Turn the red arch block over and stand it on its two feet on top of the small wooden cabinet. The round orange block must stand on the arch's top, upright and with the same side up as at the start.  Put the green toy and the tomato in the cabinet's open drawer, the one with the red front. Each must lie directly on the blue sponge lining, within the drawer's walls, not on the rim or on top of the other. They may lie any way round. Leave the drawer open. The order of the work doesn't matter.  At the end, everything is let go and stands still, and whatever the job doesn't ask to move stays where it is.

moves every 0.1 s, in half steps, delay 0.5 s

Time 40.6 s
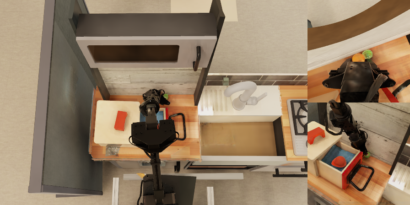C571 R496759344514593535406501535032

R499496506
hold
hold
hold
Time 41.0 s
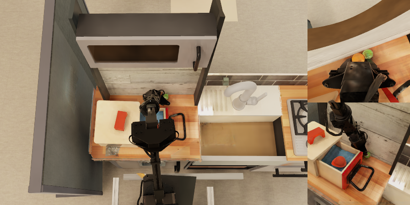C571 R496760344514593535406501535032

hold
R500500500500500500468
R500500500500500500469
R500500500500500500475
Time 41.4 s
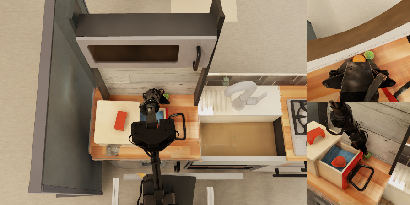C571 R496759345514592536407501536032

R501502498500500500475
R500500500500500500475
R496490495
R491482488497498501490
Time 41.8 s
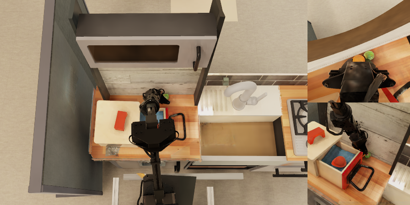C571 R496759345514592536407501536026

R492480486
R494478490500496500490
R496476491502496504490
R498472492506496506490
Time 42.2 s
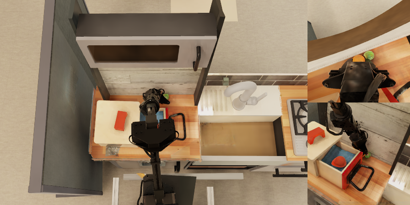C571 R496759345514592536407501536026

R499480495505496503490
R499490497
R499496497
R501498498
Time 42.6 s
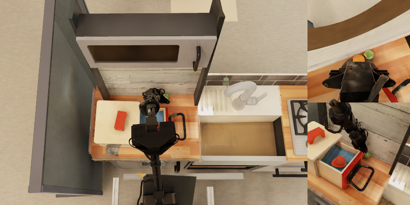C571 R495757344513592537406499535026

R501496498
R499496497
hold
hold
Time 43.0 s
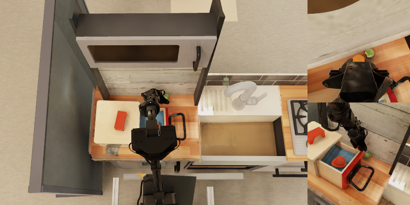C571 R494754343511592538406497533026

hold
hold
hold
R498492496497500501490
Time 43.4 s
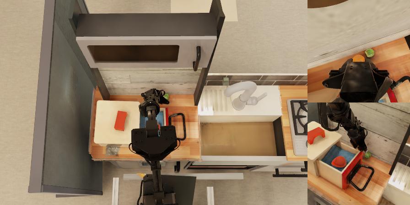C571 R494754343511592538405497533026

R492486491496498500490
R489474491497494498490
R490468490497492498490
R485452487498490499490
R480440483498490499490
R470424476498490499490
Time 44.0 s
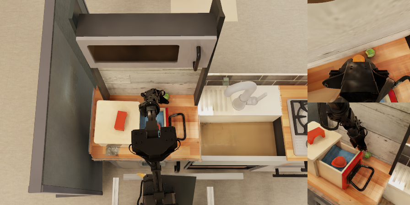C571 R494753343510592539405497532026

R463412467498490499490
R453414454500490500490
R449426445501490498490
R446452441499492497490
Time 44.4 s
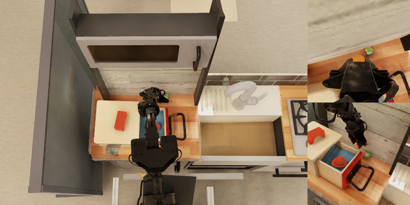C571 R493745341509592537404498528026

R446472446501492498490
R454484452499492497490
R458492457499492497490
R459498463499494497490
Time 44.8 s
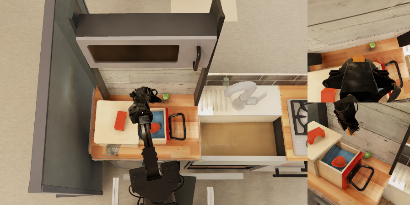C571 R485728334507593537402499521026

R469500470499494497490
R474504478501492498490
R478506482503494499490
R481508485501494498490
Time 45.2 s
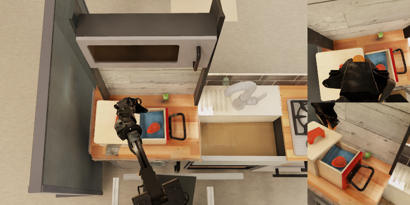C571 R474722323505593538401499516026

R487510490
R491512495501496498490
R493514496499494497490
R493514496499496497490
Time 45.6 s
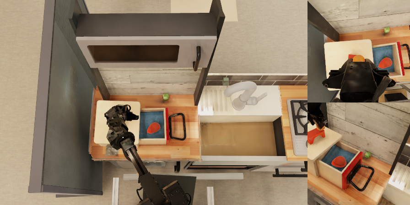C571 R468722318504593538401499512026

R495510497
R496510495
R494512494
R495510497
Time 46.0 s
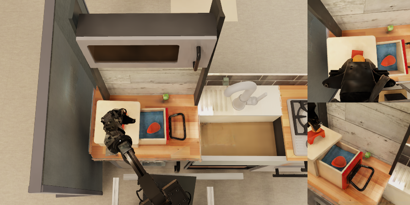C571 R466724316503592538400499509026

R497508498
R500508500
R497504501
R498506499
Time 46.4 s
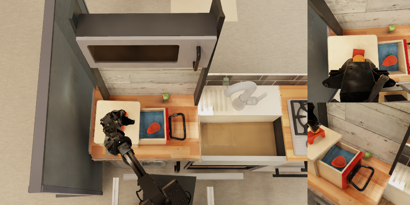C571 R465725315502592539400499508026

R500506500
hold
hold
hold
